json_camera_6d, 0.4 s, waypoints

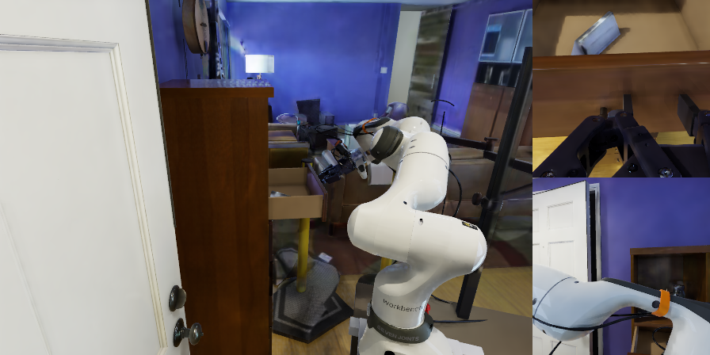R 234 15 1407, -86 49 16, -3 -36 93, 46. Camera 102, 0 -93 -37
{"arm": {"position": [0.234, 0.015, 1.407], "rotation": [-0.517, -0.793, -0.323, -0.030, -0.360, 0.932], "gripper": 0.046}}

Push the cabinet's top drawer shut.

{"arm": {"position": [0.154, 0.015, 1.397], "rotation": [-0.529, -0.788, -0.316, -0.017, -0.363, 0.932], "gripper": 0.045}}
